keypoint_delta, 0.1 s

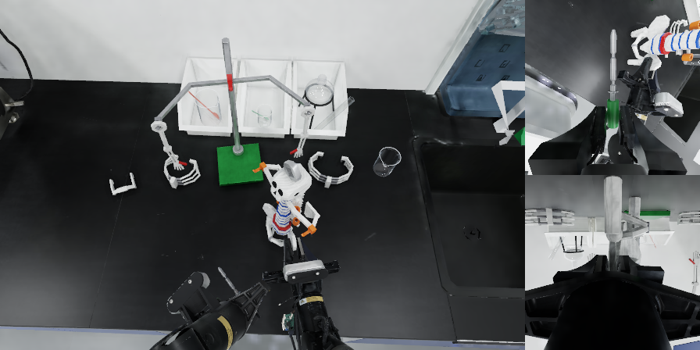R 70 747 224, -17 21 96, -98 -1 -17, 8. L -29 642 77, 30 87 38, 67 -48 56, 12. Camera 839, 0 88 47, 100 0 0

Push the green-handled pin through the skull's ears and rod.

R491501498504498499519499504 L508456493526475512545471530
